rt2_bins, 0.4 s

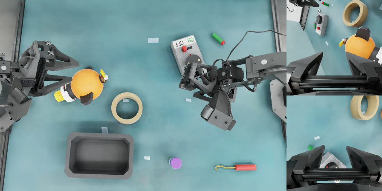R 4 -109 101, -2 45 -89, 33 84 42, 50. L 36 210 170, 13 -81 -58, -44 48 -76, 52. Camera -151 35 781, 20 -2 -98, 0 -100 2

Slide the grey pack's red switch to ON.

0 140 128 127 116 124 139 67 125 133 128 131 116 117 57
